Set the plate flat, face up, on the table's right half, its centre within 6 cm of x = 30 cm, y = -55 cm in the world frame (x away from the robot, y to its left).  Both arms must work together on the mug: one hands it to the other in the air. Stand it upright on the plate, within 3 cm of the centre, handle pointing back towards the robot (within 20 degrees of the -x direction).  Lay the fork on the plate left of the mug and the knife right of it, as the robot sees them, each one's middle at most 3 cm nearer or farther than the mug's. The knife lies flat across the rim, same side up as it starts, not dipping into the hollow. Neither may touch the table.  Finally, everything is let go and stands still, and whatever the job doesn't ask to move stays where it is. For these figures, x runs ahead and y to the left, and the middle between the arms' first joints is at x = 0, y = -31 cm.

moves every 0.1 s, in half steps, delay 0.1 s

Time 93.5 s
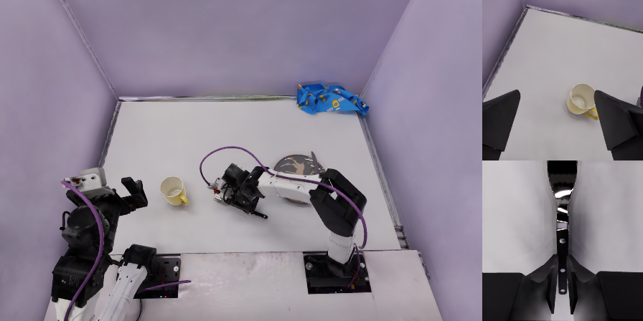C558 R510733339479597508536500593012 L423663330486520597598487517091

R525384526502528504490
R555412538501550502490
R576438551500568500490
R584458558499578498490
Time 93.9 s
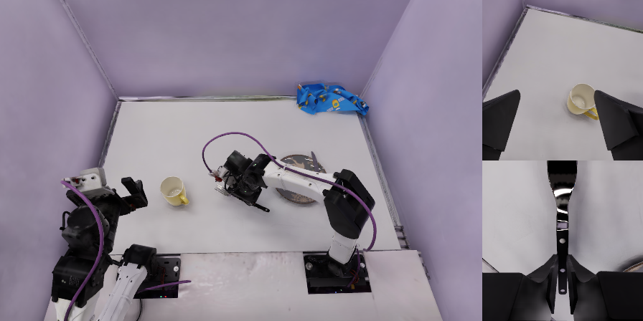C558 R513721342479597510546501589012 L423663330486520597598487517091

R583466561502584499490
R583470561504584498490
R584470558504586498490
R586472557504586498490
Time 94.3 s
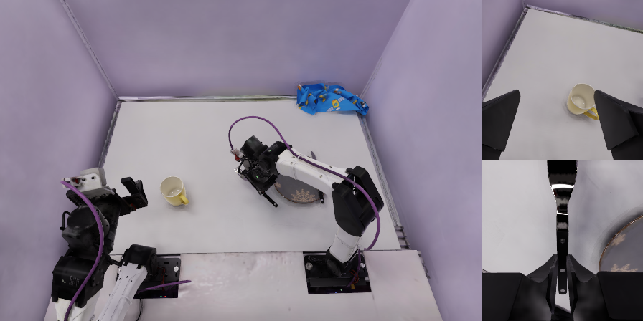C558 R522719351483597515572502569012 L423663330486520597598487517091

R588472557504588498490
R583474556505584497490
R581476555505582497490
R564490548507568497490
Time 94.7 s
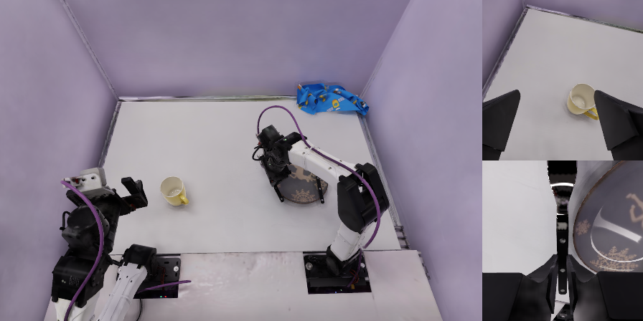C558 R536719360492598520595501532012 L423663330486520597598487517091

R552504542507556497490
R532526531507538497490
R522550523505524497490
R516554515505516496490
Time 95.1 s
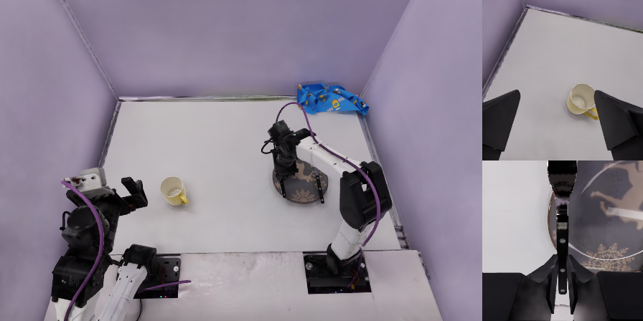C558 R542721364497597522600501509012 L423663330486520597598487517091

R514544516505512496490
R509518520508512498490
R508504523510510498490
R511498519507510497490
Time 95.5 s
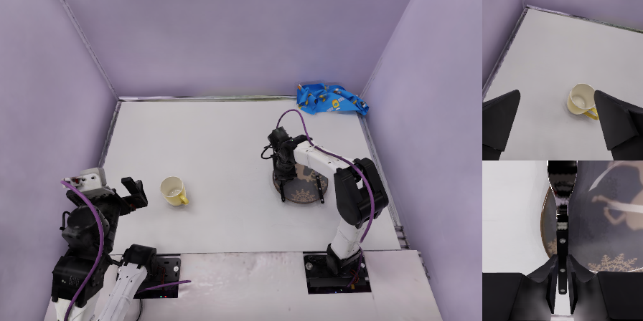C558 R543728364498598521600501507012 L423663330486520597598487517091

R513498514505510496490
R514498511505510496490
R514498511505510496490
R514498511505508496490
R516498510505508496490
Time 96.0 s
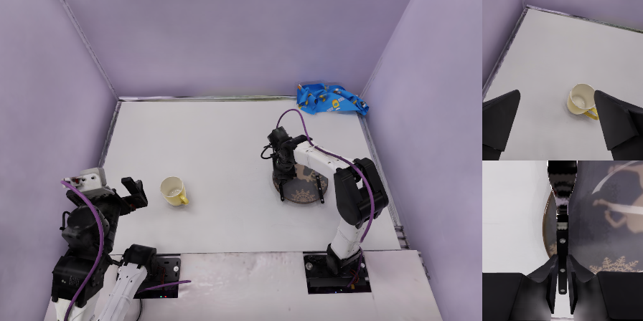C558 R542728365497597522600501506012 L423663330486520597598487517091

R516498510505508496490
R516498510504508494490
R516498510504508494490
R516496510505508496490
R516496510505508496490
R516498510505508496490 L503510507494504505500
R517502512504508494490 L509520516487508510500
R518506516504508494490 L519544535471520522489
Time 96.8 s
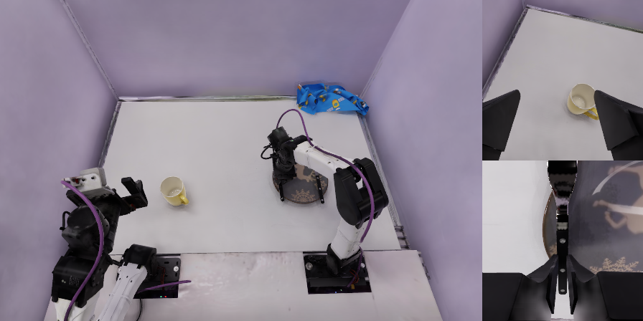C558 R542728365497597522600501506012 L423663330486520597598487517091

R521512517504508494490 L529568553454530534489
R522512519505508496490 L536588565443542539483
R521510517505508496490 L541594565439550539490
R519508513502508495516 L539590557441558534483
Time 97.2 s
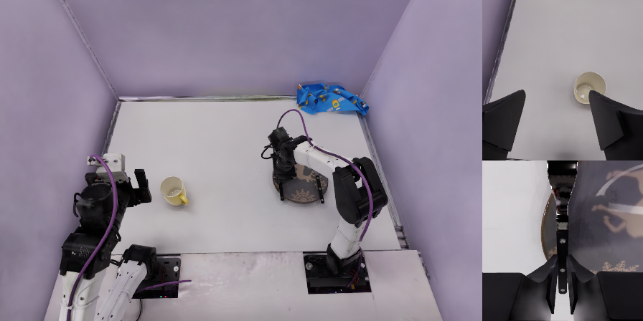C558 R542729366497597523600502505012 L427672339493540591600504506075

R518506510502506495516 L537580551443560529489
R518496510502506495514 L536564545445566519481
R518482510502506495500 L540546543450572510488
R517450508502506495500 L539538542451574503481
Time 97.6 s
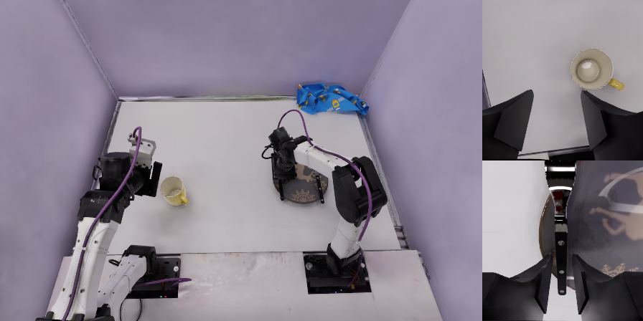C558 R543730366497597523600502505027 L431687348508569572596514476054

R517420508502506495500 L541540536451574498488
R507384506508500498500 L537548523459564497488
R500362500514496502500 L530552508469550495495
R478370475529478511506 L521544493482534495500
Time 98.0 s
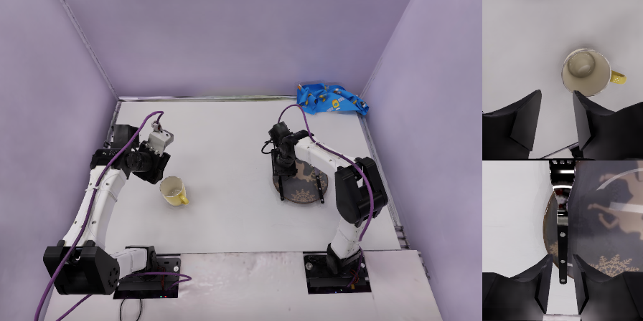C558 R542722367497597523600502505027 L436696357524586546584505446037

R454388457542462516506 L513532490491520495500
R431410441552448522508 L509518487496512495500
R418426441556442527500 L507516486497508495500
R412428457560442530507 L506510489497504495500
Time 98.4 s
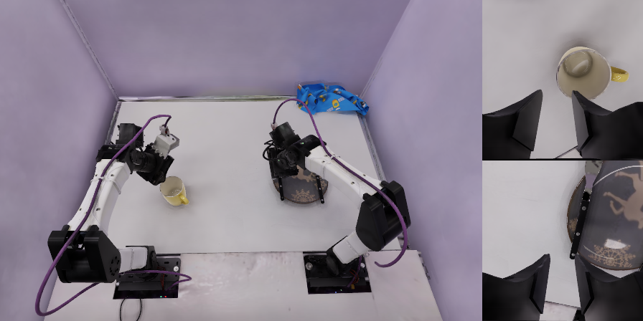C558 R536707359483591538597508524034 L437700357529587539578502438036

R409424469564442534505 L506508489497504495500
R403418472565442536508 L506504489497502495500
R401416471567440540505 L506504489497502495500
R398410470567442540507 L506504489497502495500
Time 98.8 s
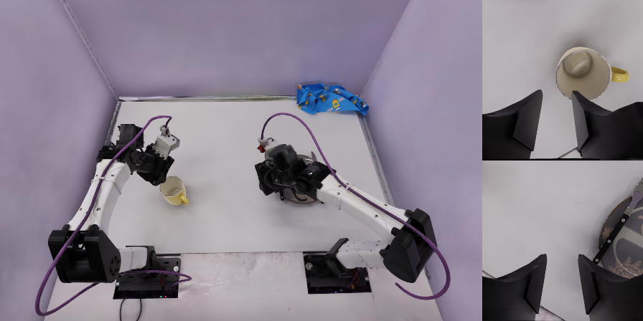C558 R524701349457575550583510555043 L437701357529587539578502437036

R398408470568442542500 L505504487497502495500
R416414479559452537505 L505504487496502495500
R432422487550464532500 L505504487496502495500
R457434502535480523500 L505506487496502495500
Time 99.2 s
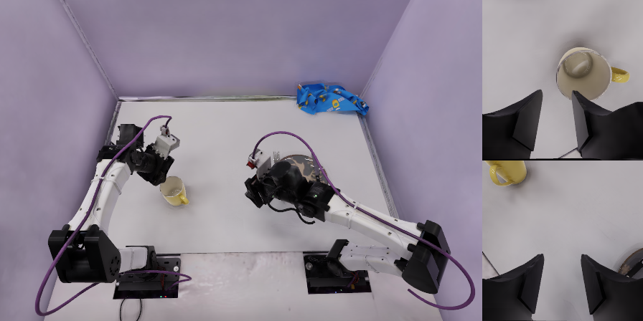C558 R511694342433554550562504578049 L437701357529587539578502437036

R472446506524490518500 L505504487496502495500
R483456510516496515500 L505504487496502495500
R489464509512498512500 L505504487496502495500
R493468508511500510500 L505506487496502495500
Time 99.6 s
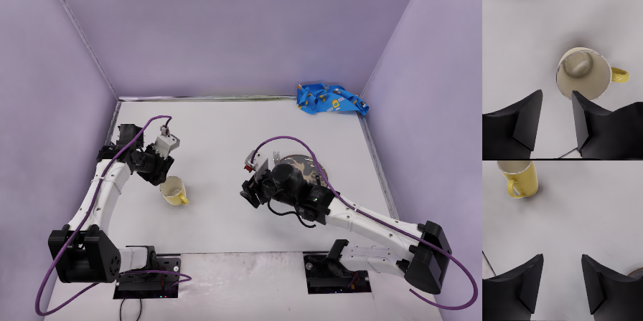C558 R508691342427546550557501582050 L437701357529587539578502437036

R494472507509500509500 L505504487496502495500
R494474507509500509500 L505504487496502495500
R496474506508500507500 L503506488496502495500
R496474506508500507500 L503506488496502495500
R496474506508502507500 L503506488496502495500
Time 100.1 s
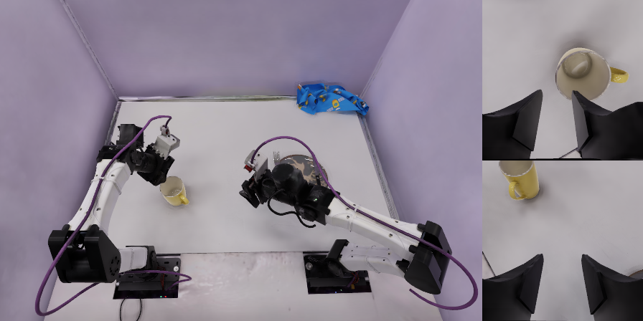C558 R507690342426546550556500583050 L438701357530587539578502437036

R496474506506502508500 L503506488
R496474506506502508500 L503506488
R496474506506502508500 L503506488
R496474506506502508500 L503506488
R496474506506502508500 L503506488
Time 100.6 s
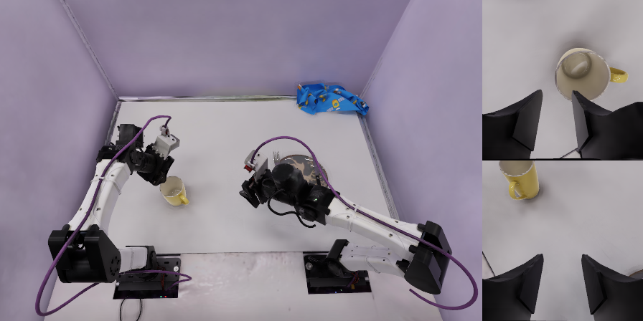C558 R507690342426546550556500583050 L438701357530587539578501437036

R496474506506502508500 L501504488
R496476506506502508500 L501504488
R495482504505500506500 L501504488
R497490503 L501504488
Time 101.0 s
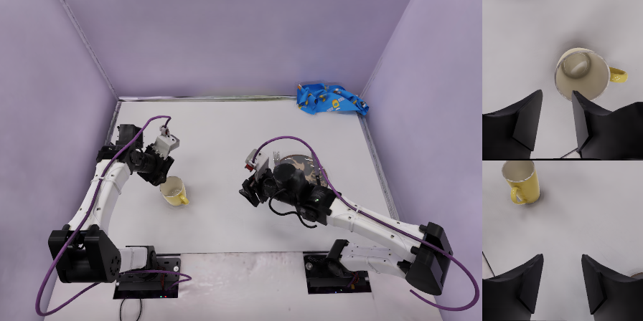C558 R507688342425542551556500583050 L438701357531587539578501437036

R499496503 L501504488
L501504488
L501504488
L501504488
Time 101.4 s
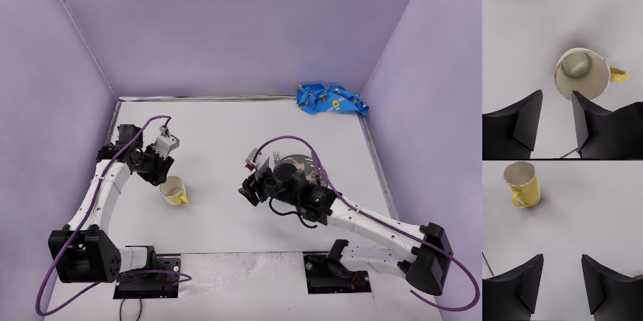C558 R506687343424541551556500583050 L438701357531587539578501437036

L501504488
L503502492
L502500495
L503498497
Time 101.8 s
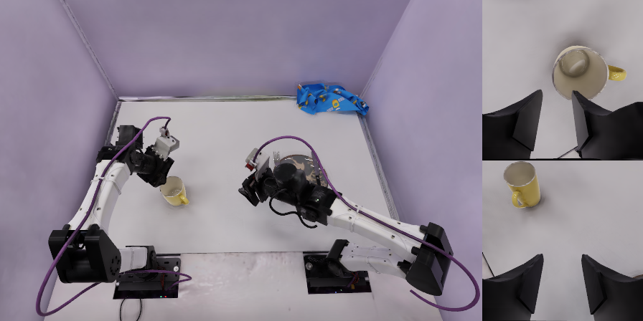C558 R506687343424541551556500583050 L438702356531587538577500437036

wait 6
L503506505
L502516514
L504538522
L504558533
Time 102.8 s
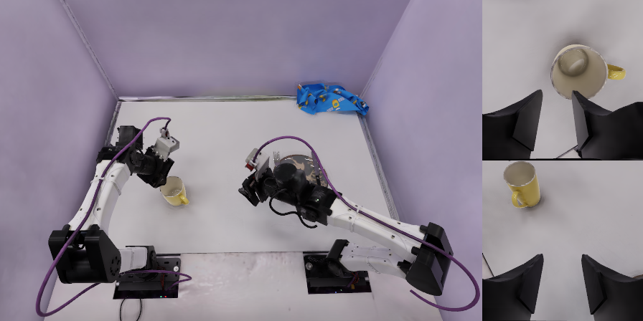C558 R506687343424541551556500583050 L438702355531587537577499437036

L503572531
L502574528
L501556526507500501500
L502540528509500500500
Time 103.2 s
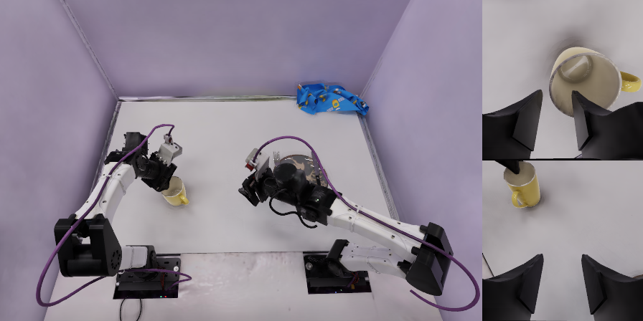C558 R506687343424541551556500583050 L438712356531589534577497437036

L500522529509500500500
L500512524507500501500
L500508520
L500508515
